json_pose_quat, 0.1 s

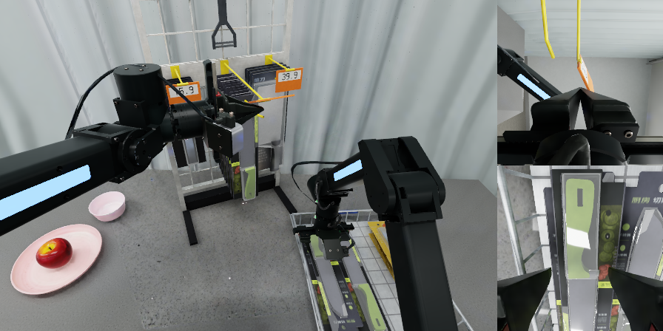R 397 -228 48, -6 -1 -100, -1 -100 1, 67. L 358 -32 517, 31 -95 -2, 2 -1 100, 0. Camera -57 3 709, 80 -4 -60, -6 -100 -1
{"right": {"position": [0.397, -0.228, 0.048], "rotation": [0.005, 0.999, -0.003, -0.032], "gripper": 0.067}, "left": {"position": [0.358, -0.032, 0.517], "rotation": [0.693, 0.704, 0.117, 0.103], "gripper": 0.000}}

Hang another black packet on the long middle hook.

{"right": {"position": [0.399, -0.228, 0.043], "rotation": [0.005, 1.000, -0.001, -0.031]}, "left": {"position": [0.359, -0.032, 0.517]}}
